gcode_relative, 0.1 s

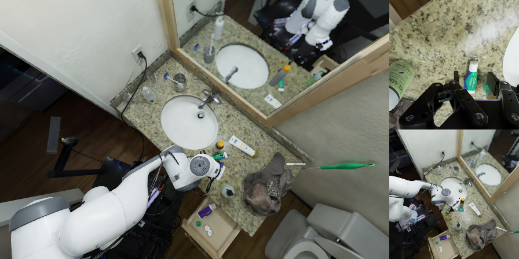R 357 367 118, 14 10 -98, -61 79 -1, 50. Camera 293 329 1001, -8 22 -97, 94 34 0

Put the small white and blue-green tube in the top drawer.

G91 G1 X-0.1 Y-0.6 Z-0.1 A0.1 B0.2 C0.0 S49.6
